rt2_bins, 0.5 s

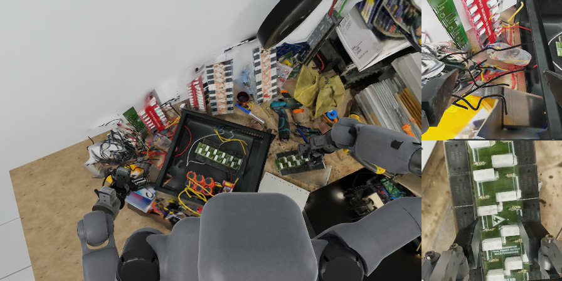R 370 -302 44, -6 23 -97, 98 20 -1, 42. L 298 338 183, 80 -20 -57, -25 -97 -2, 88. Camera 38 56 1267, 31 2 -95, 3 -100 -1

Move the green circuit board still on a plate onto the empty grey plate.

0 129 126 161 128 128 128 177 128 128 128 128 128 128 0
